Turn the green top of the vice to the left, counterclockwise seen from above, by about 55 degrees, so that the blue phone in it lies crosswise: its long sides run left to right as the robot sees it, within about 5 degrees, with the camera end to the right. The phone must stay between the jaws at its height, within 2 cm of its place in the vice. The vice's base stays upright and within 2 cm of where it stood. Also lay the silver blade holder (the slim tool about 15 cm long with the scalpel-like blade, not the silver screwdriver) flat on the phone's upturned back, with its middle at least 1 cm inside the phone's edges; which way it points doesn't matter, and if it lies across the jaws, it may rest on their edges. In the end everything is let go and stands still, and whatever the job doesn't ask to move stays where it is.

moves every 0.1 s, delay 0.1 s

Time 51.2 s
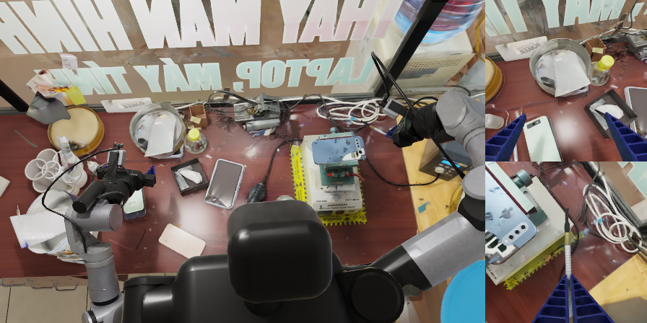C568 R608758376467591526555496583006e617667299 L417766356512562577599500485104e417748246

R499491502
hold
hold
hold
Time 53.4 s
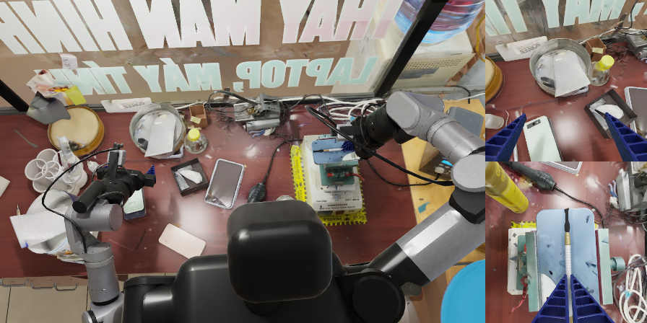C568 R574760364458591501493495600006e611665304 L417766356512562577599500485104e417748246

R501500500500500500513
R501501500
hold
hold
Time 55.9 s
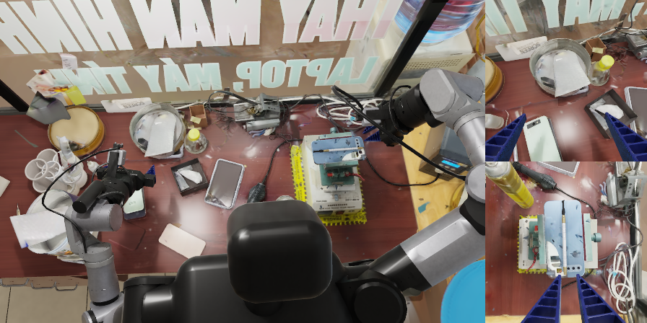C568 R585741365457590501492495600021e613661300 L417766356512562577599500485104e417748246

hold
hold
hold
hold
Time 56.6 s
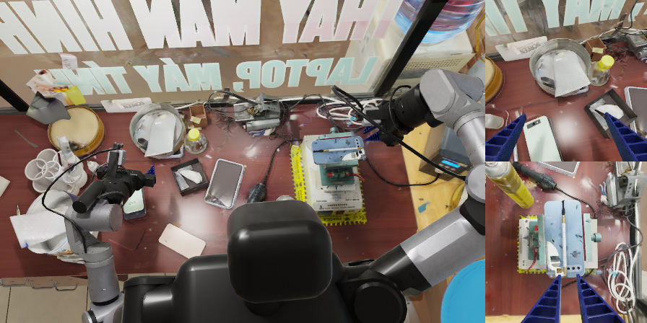C568 R585741365457590501492495600021e613661300 L417766356512562577599500485104e417748246

done
